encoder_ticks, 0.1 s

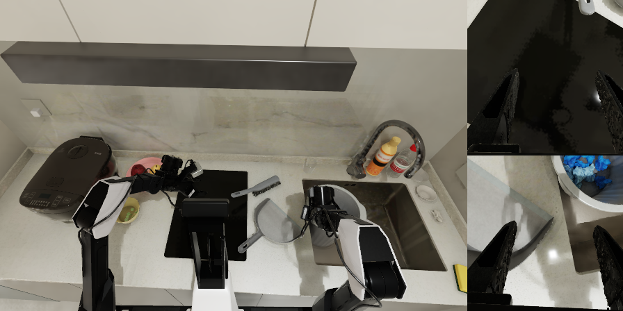R joints 2 77 -41 8 -9 17, 307 -352 166, 47 -14 -87, -31 -95 -1, 64. L joints -26 109 -81 8 -18 31, 424 71 173, 34 -63 -69, -87 -49 2, 64. Camera -80 -65 989, 63 1 -77, 1 -100 0
2070,2920,1578,2138,1943,2244,64,1749,3283,1127,2137,1841,2404,64

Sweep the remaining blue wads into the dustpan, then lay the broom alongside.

1996,2920,1583,2115,2002,2176,65,1758,3280,1098,2189,1849,2419,65
